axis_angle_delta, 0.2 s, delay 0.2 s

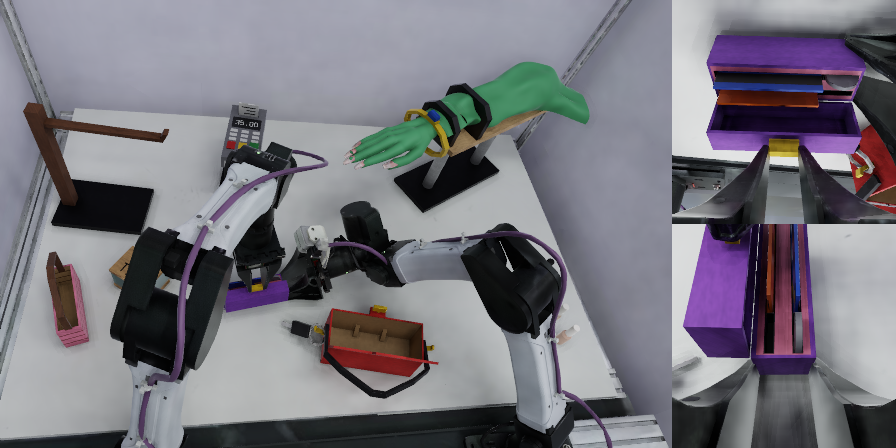R 323 98 21, -17 94 -28, 98 18 0, 36. L 299 153 94, 1 1 -100, 21 -98 0, 22. Camera -118 200 859, 56 -21 -80, -11 -98 18

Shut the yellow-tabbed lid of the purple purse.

right position: -0.5 0.0 0.3; rotation: 0.38 0.18 0.91 1.6; gripper: 0.0
left position: 3.7 0.8 -2.0; rotation: -0.35 0.94 0.01 4.9; gripper: 1.9
